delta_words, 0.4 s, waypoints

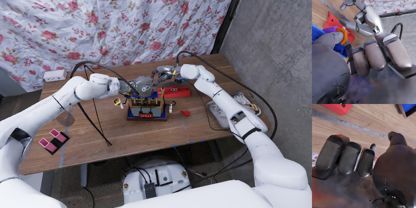R -12 717 653, -52 83 -19, 15 -13 -98, 36, tips -47 -133 237, -47 -180 242, -20 -140 138, -1 -142 133, 16 -150 128. L -58 640 539, -4 56 83, 97 -17 17, 0, tips -73 159 205, -77 170 213, -43 153 124, -25 150 119, -9 162 112. Camera 878, 0 83 57, 100 0 0

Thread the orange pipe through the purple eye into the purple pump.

R tipaway 0 close 1t500500500i500499500m500500500r500500500 L right 2 down 5 tipaway 0i500500500
